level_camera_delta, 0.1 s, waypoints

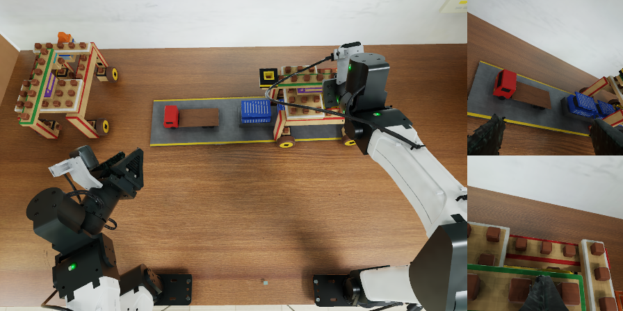R 251 571 426, 9 53 84, 97 -24 4, 0. L -229 550 212, 26 25 93, 83 -55 -9, 60. Camera 785, -1 93 36, 100 1 0

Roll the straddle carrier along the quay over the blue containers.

R499483501506500501500 L500501499500500500501
